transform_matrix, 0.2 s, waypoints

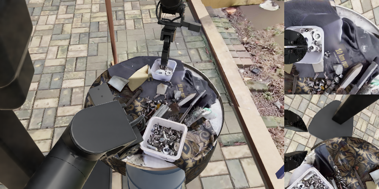R 267 -174 180, -15 30 -94, 91 42 -1, 45. L 480 302 70, -12 -36 -92, -31 -87 38, 1. Camera 327 -510 824, 4 64 -77, 100 -6 0
right matrix: -0.397 0.905 -0.151 0.267 0.853 0.424 0.303 -0.174 0.339 -0.009 -0.941 0.180; gripper: 0.045
left matrix: 0.943 -0.311 -0.121 0.480 -0.333 -0.870 -0.364 0.302 0.008 0.383 -0.924 0.070; gripper: 0.001

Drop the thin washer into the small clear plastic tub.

right matrix: -0.394 0.907 -0.151 0.267 0.854 0.422 0.304 -0.178 0.340 -0.009 -0.940 0.180
left matrix: 0.940 -0.320 -0.121 0.481 -0.342 -0.874 -0.345 0.304 0.004 0.366 -0.931 0.066; gripper: 0.000
